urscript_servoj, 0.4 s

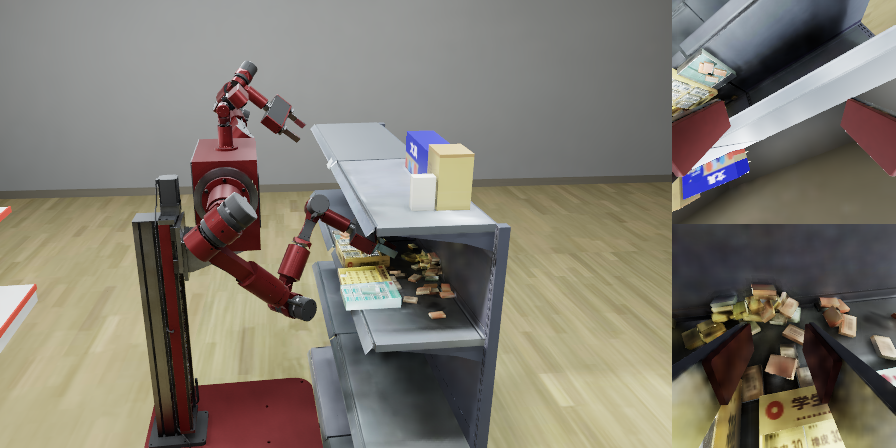R joints 130 -114 -124 -96 -38 94 33, 507 -53 87, 86 -14 -49, -17 -99 -2, 39. L joints -142 7 80 -144 76 -92 -27, 259 497 371, 77 1 -64, 30 88 37, 92. Camera 82 -1767 818, 13 93 -34, 99 -14 0
servoj([2.2708, -1.9865, -2.1700, -1.6772, -0.6577, 1.6490, 0.5822]) # right
rq_move(146) # right
servoj([-2.4857, 0.1284, 1.3902, -2.5169, 1.3243, -1.5984, -0.4676]) # left
rq_move(1) # left

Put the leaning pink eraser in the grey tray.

servoj([2.2192, -1.8973, -1.9890, -1.6588, -0.7814, 1.6142, 0.6202]) # right
rq_move(147) # right
servoj([-2.4890, 0.1216, 1.3901, -2.5092, 1.3268, -1.6074, -0.4611]) # left
